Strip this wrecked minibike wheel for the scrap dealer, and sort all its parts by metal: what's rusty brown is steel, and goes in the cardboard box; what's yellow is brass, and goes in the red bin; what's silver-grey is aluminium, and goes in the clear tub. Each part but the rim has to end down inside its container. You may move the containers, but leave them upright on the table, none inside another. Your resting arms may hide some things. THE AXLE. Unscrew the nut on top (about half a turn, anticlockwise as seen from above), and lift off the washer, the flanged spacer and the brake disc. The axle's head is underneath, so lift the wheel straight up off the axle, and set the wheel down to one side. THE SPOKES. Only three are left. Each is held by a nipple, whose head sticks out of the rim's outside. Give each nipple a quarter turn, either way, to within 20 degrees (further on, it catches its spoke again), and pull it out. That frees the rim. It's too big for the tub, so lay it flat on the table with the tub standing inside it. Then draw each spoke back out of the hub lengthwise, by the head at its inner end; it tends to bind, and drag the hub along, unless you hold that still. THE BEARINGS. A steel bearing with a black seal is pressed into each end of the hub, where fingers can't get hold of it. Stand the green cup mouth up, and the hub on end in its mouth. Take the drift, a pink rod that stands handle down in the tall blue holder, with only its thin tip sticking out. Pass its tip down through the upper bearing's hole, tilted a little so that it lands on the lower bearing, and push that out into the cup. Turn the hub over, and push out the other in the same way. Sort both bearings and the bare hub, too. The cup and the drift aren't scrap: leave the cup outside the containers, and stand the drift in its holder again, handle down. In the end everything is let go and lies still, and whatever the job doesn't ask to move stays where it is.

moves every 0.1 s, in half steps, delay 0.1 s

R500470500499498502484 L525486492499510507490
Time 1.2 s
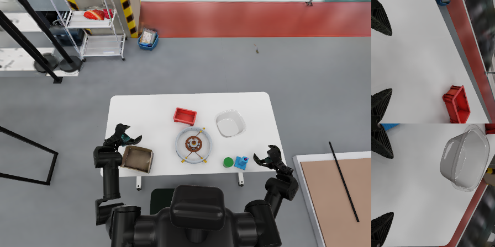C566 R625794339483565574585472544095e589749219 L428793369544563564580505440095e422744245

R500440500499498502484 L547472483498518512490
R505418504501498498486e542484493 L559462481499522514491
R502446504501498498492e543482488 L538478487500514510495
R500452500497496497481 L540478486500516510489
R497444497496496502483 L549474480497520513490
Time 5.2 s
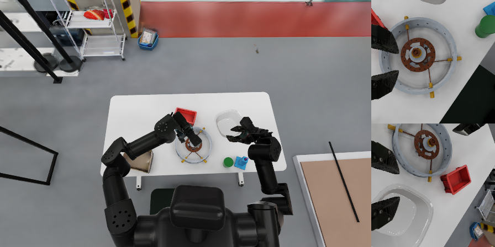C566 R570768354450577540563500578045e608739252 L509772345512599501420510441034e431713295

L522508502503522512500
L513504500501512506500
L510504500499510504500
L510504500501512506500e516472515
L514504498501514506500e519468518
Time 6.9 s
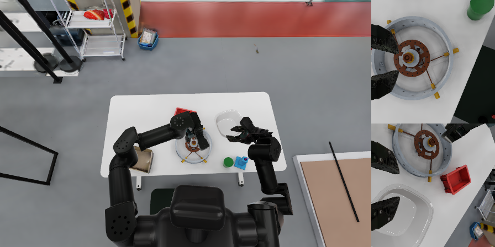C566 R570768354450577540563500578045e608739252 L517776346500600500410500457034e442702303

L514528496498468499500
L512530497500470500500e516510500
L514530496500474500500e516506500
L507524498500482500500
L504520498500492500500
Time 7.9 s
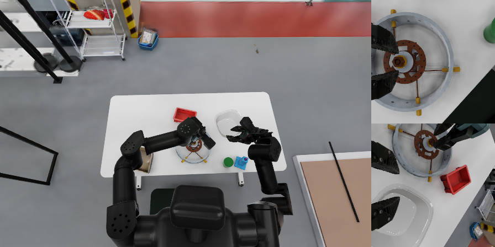C566 R570768354450577540563500578045e608739252 L519786346500600500427500432034e447708302

L501512498500498500466
L501506498500498500466
L501504498500500500475
L501502498500502500479
L501502498500502500479
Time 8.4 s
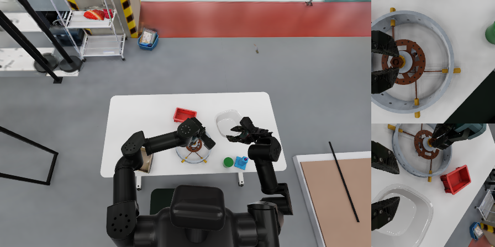C566 R570768354450577540563500578045e608739252 L519788346500600500428500431022e447709301

L501502498500500500479
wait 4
L501502498500476500490
L501502498500450500490
L501502496498442499490
L501500496498442499490
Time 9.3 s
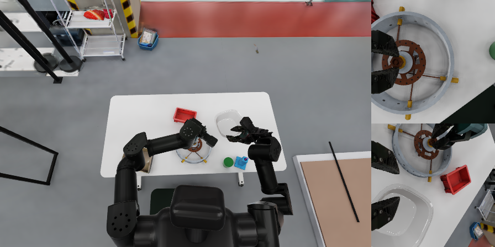C566 R570768354450577540563500578045e608739252 L519788346500600501445501416022e450710301

L501500496497440500490
L501500496497440500490
L501500496498466499514
L501502496500490500511
L500502497499498502510
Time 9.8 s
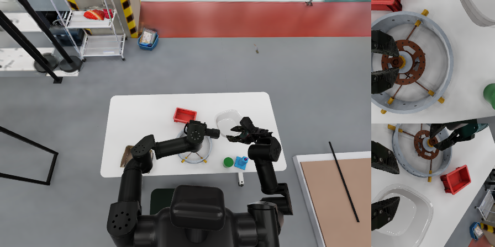C566 R570768354450577540563500578045e608739252 L519788346500600500484500401025e457713300

hold
L499496502
L497496503
L497496503
L500496503500530500500
L499498502500560500500
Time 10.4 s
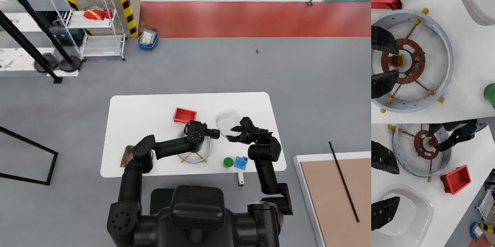C566 R570768354450577540563500578045e608739252 L520788345500600500476500403032e456712300

L494500501500570500500
L495500503500570500500e459468513
L495498503500570500500e469464513
L491498508502570501500
L492500507502568501500
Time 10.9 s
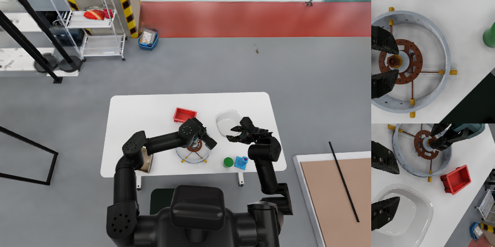C566 R570768354450577540563500578045e608739252 L520788345500600499426500433032e448707302

L495500506502568501500
L495500506502538501468
L495500506500508500468
L500500500500500500477
L499500502500500500478
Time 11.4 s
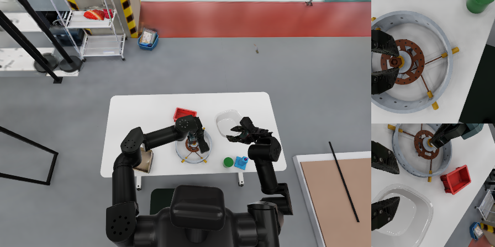C566 R570768354450577540563500578045e608739252 L520788345500600500407500464023e447703303

L499500502500500500478
L499500502500500500478
L499500502500470500490
L500500500500440500490
L503502493498430499490
L503502493498432499490
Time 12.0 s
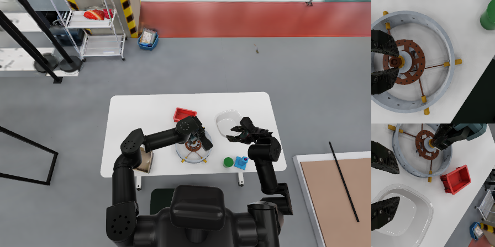C566 R570768354450577540563500578045e608739252 L519788346500600500421500439023e447705303

L505502494500432500490
L506502492500430500490
L506502492498430499490
L506500492498432499490
L505500494498460499514
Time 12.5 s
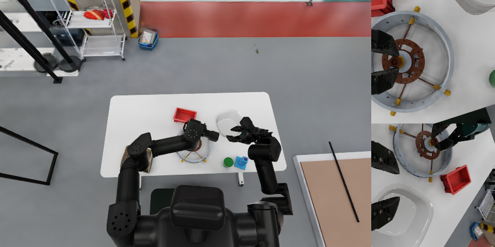C566 R570768354450577540563500578045e608739252 L519787346499600500474500403023e454711301

L508502493498490499510
L501502498500500500508
hold
hold
L503502497
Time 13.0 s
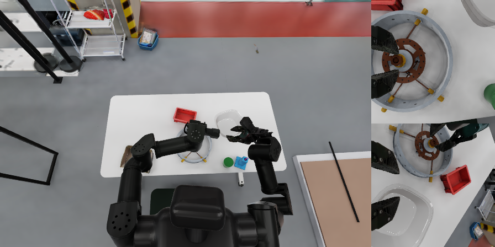C566 R570768354450577540563500578045e608739252 L519787346500600500484500401032e457712301

L503502497
L503500497498530499500
L501500498498560499500
L493500502500568500500
L491498505502568501500
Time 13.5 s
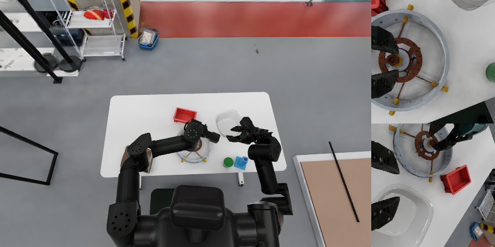C566 R570768354450577540563500578045e608739252 L520788345501600499457500410032e453710301

L493498505502570501500
L492496509502570501500
L491498511502538501500
L491498511502508501500
L496498505
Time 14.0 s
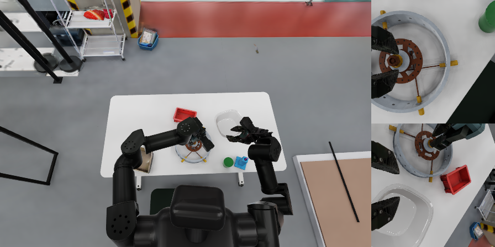C566 R570768354450577540563500578045e608739252 L520788345500600500419499441032e447706303

L497498503
L499498504
L499498504
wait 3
L500500500501530498500
L500500500500560500500
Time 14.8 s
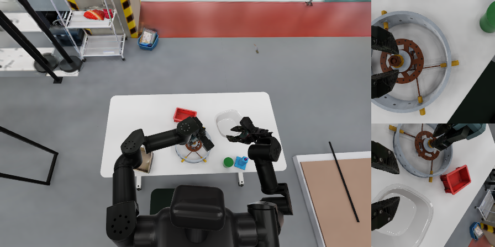C566 R570768354450577540563500578045e608739252 L520788345500600500416500445032e447705303

L493500505500538500468
L495498506502508501468
L498500499500500500477
L498500499500500500480
L498500499500500500480
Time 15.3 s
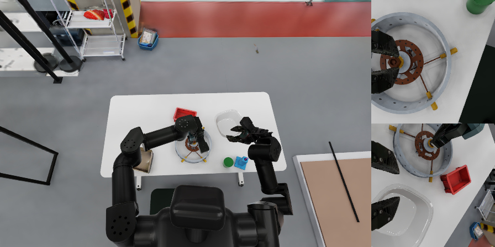C566 R570768354450577540563500578045e608739252 L520788345500600500407500464021e447703303

L498500499500500500480
L500500500499470502490
L500500500499440502490
L503502493498432499490
L505502491498432499490
L503502493500430500490
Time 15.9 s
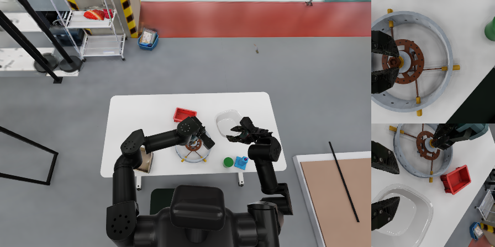C566 R570768354450577540563500578045e608739252 L519787346500600500434500425021e449707302

L506502492500430500490
L508502491498430499490
L506500492498430499490
L505500494498460499514
L507502495498492499512
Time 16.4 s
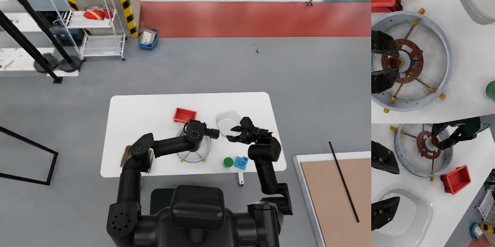C566 R570768354450577540563500578045e608739252 L519787346500600500484500401022e456711301

L503502497498500499510
hold
hold
hold
hold
L498502499500530500500
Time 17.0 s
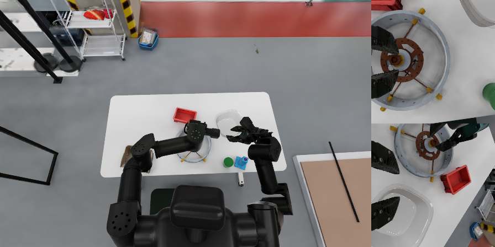C566 R570768354450577540563500578045e608739252 L520787346500600500484500401032e455711301

L498502499500560500500
L495498503502570501500
L496496505502570501500
L496496505502570501500
L494498508502570501500
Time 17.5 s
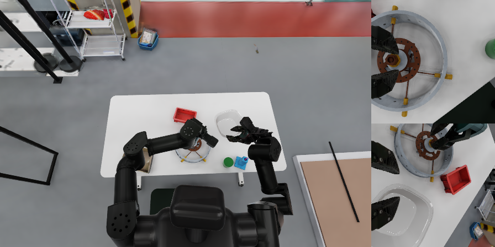C566 R570768354450577540563500578045e608739252 L520787344500600499430499428032e449708302

L492498509503570500500
L492496509503568500500
L494498508502538501468
L495498509502510501468
L503498503500502500477
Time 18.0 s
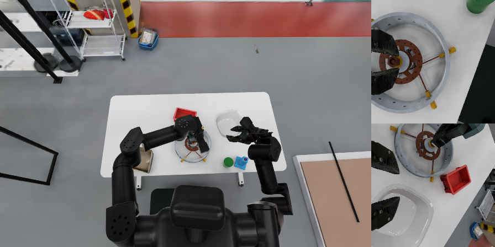C566 R570768354450577540563500578045e608739252 L519787345500600500407500464022e447703304

L500498503500500500481
L502498501500500500481
L502498501502500501481
L502498501502468501490
L502498501500438500490
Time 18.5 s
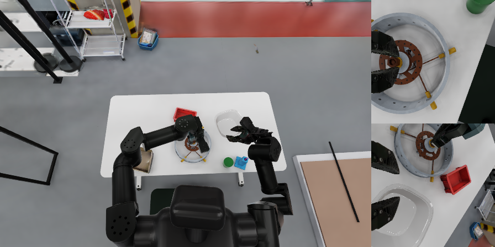C566 R570768354450577540563500578045e608739252 L519787346499600500409499459020e447703304

L502500494500428497490
L502500494500428497490
L506500492498428499490
L506500492498428499490
L508488493500458500490
